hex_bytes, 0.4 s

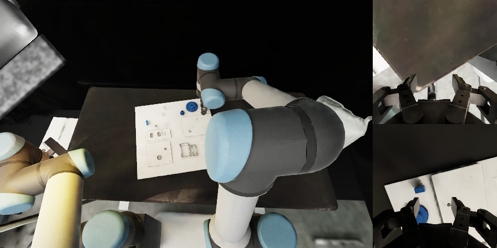R 70 810 547, 0 100 0, -9 0 -100, 52. L -464 752 203, 0 100 0, 80 0 -59, 58. Camera 894, -1 87 49, 100 2 0

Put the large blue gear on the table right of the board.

71A7428D1800800800640800800800800800800529
